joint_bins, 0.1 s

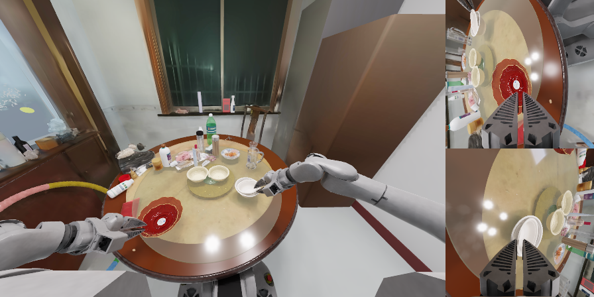R joints -56 -68 -30 -123 -31 1 55, 382 -164 89, 46 34 -82, 58 59 57, 15. L joints 132 35 -47 -133 31 -21 -53, 179 364 83, 54 -24 -81, -78 23 -59, 11. Base. Camera -117 25 636, 86 0 -50, 1 -100 0

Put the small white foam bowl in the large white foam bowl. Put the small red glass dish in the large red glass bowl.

126 125 130 126 130 127 128 37 131 126 123 125 125 127 126 28 128 128 128
